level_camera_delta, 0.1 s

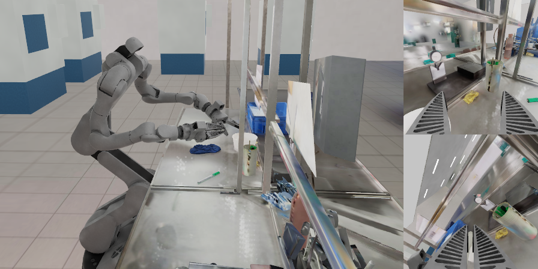R 106 598 1706, 87 12 49, 22 78 -58, 10. L 191 683 1924, 60 34 -72, -77 0 -64, 119. Camera 837, 0 34 94, 100 0 0

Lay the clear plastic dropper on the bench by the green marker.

R506525501506497510495 L495495521501499501501
